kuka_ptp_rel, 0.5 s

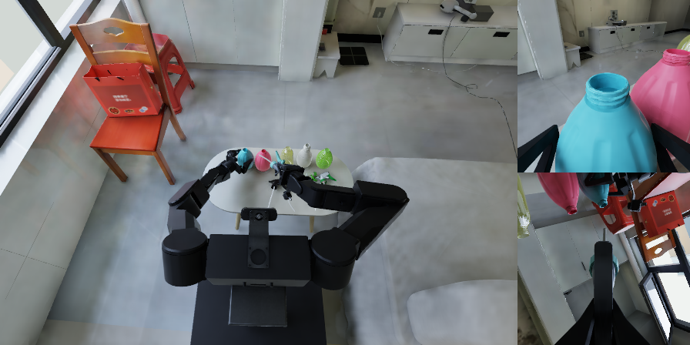R joints -61 45 81 -133 76 57 7, 420 -86 310, 79 50 -36, -35 85 40, 11. L joints 44 -16 -63 36 42 -22 23, 622 78 82, 72 -68 -12, -69 -73 0, 84. Camera -168 -9 1261, 50 1 -86, 1 -100 -1

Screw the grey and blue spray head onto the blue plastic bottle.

R: GRIP(0.0)
L: PTP_REL {A1 -1.36, A2 -3.42, A3 0.84, A4 7.69, A5 0.95, A6 2.03, A7 -3.54}
L: GRIP(62.1)
